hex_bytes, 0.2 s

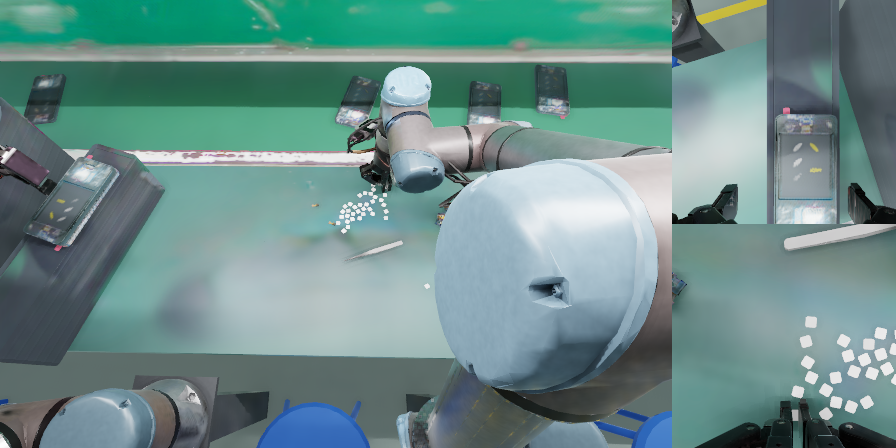R 107 738 433, 0 100 0, -99 0 -16, 8. L -503 490 300, 0 100 0, -94 0 33, 88. Camera 754, -1 91 41, 100 1 0

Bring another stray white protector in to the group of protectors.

80A80980C800800800C12800800800800800800000
